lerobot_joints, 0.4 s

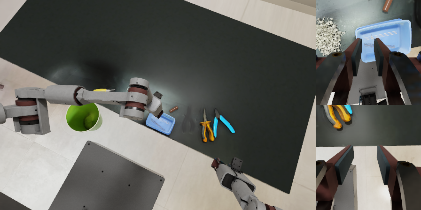R joints 113 -71 -81 -119 21 126 3, 396 -411 109, 30 -1 -95, -2 -100 1, 36. L joints -131 -114 156 -70 -27 102 -62, 468 -98 92, 6 -7 -100, -20 -98 6, 18. Camera 310 -190 831, 25 12 -96, 42 -91 0
{"right_j1.pos": 113.5, "right_j2.pos": -70.8, "right_j3.pos": -81.2, "right_j4.pos": -118.9, "right_j5.pos": 21.4, "right_j6.pos": 126.0, "right_j7.pos": 3.1, "right_grip.pos": 46, "left_j1.pos": -130.9, "left_j2.pos": -114.1, "left_j3.pos": 155.8, "left_j4.pos": -70.2, "left_j5.pos": -27.0, "left_j6.pos": 101.8, "left_j7.pos": -62.2, "left_grip.pos": 24}

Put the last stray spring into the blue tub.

{"right_j1.pos": 113.5, "right_j2.pos": -70.8, "right_j3.pos": -81.2, "right_j4.pos": -118.9, "right_j5.pos": 21.4, "right_j6.pos": 126.0, "right_j7.pos": 3.1, "right_grip.pos": 46, "left_j1.pos": -128.9, "left_j2.pos": -99.8, "left_j3.pos": 144.6, "left_j4.pos": -74.3, "left_j5.pos": -26.7, "left_j6.pos": 104.7, "left_j7.pos": -48.7, "left_grip.pos": 26}
